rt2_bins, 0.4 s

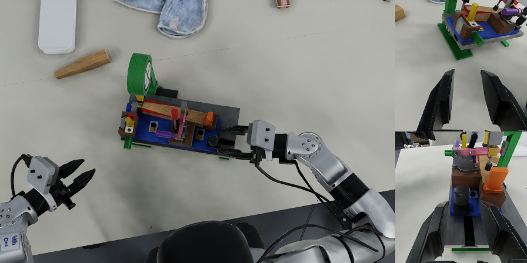R 262 -87 104, 35 90 -27, 93 -36 1, 34. L 266 202 110, 49 -76 -43, -75 -62 25, 30. Camera 81 8 926, 25 -5 -97, -21 -98 0

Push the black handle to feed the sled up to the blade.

0 121 110 140 128 128 128 146 128 128 128 128 128 128 161
